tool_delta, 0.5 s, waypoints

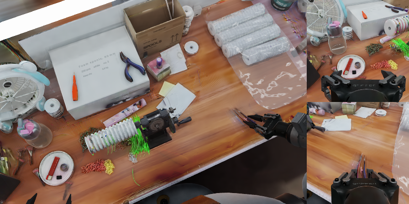R 341 994 298, -53 72 46, 66 0 75, 25. L -299 902 38, 1 64 77, 100 0 -2, 101. Camera 1018, 0 94 35, 100 0 0

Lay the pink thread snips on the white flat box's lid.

R529501477500501500475 L500500500500500500501
